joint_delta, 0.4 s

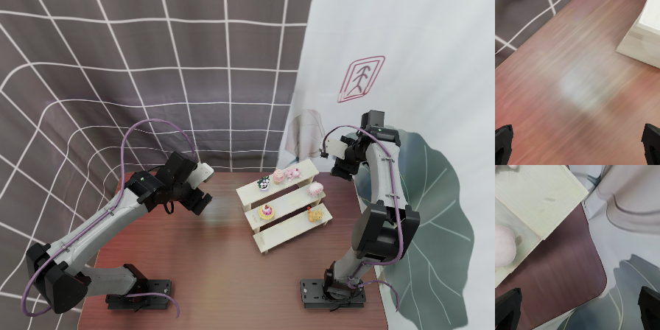R joints -13 97 92 -68 -18 -82, 370 -338 228, 33 24 -91, 91 -34 24, 81. L joints -38 76 70 -55 -2 5, 261 116 232, 41 -27 -87, -66 -75 -8, 90. Camera -122 -48 994, 53 1 -85, 0 -100 -1

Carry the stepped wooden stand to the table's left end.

R531582553486484293500 L418589515568497528500
